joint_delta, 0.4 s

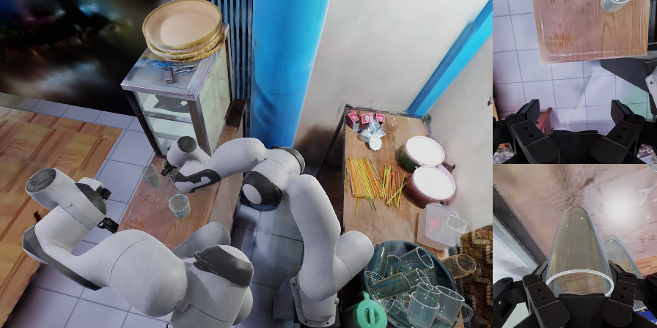R joints 39 48 17 -91 -17 166 135, 468 439 116, 22 44 -87, -89 46 0, 62. L joints 45 -46 26 -153 19 110 27, 91 538 335, 2 2 -100, -26 -97 -2, 85. Camera -199 47 1207, 54 3 -84, 5 -100 0

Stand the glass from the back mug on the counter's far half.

R508516489508498514503460
